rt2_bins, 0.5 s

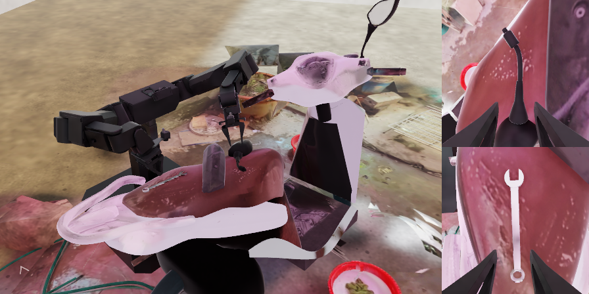R 592 -324 923, 20 26 -94, 98 -5 19, 40. L 646 16 906, 48 -23 -85, -68 -71 -19, 42. Base. Camera 1513 -923 1757, -59 58 -56, 70 71 0

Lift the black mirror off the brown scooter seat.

0 128 129 129 126 128 128 154 125 127 125 130 128 126 149 128 128 128
